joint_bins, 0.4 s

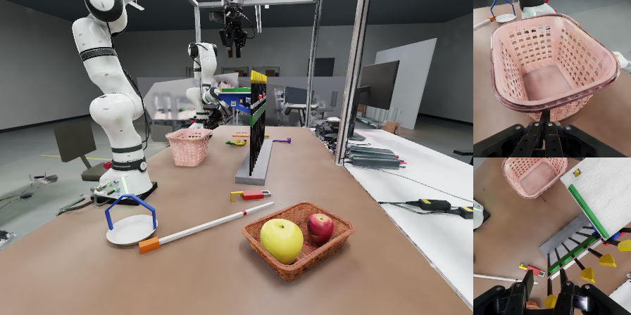R joints 6 -13 21 -92 7 82 -113, 395 -264 574, 3 4 -100, 63 78 5, 40. L joints -83 -1 23 -154 -100 141 146, 151 75 152, -29 -71 -65, -92 39 -1, 0. Camera 556 -1301 454, -14 94 -32, 99 14 0

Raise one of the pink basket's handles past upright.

128 128 128 128 128 128 128 116 128 116 127 126 141 134 113 0
